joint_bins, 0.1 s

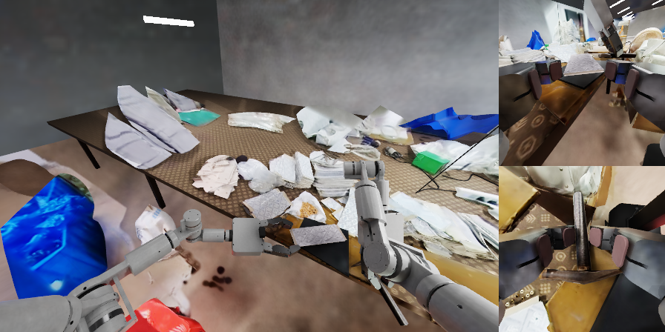R joints 149 -90 -67 -48 144 -135 -30, 320 -509 23, -55 -3 -83, -6 100 1, 24. L joints -113 -93 135 -61 -103 45 101, 502 -210 65, 7 -99 -13, -99 -6 -13, 77. Torso joints 255. Base. Camera 57 1 771, 82 -1 -58, -1 -100 0

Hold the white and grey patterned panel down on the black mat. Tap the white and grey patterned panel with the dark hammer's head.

128 128 128 128 128 128 128 58 128 128 128 128 128 128 128 183 128 128 128 128
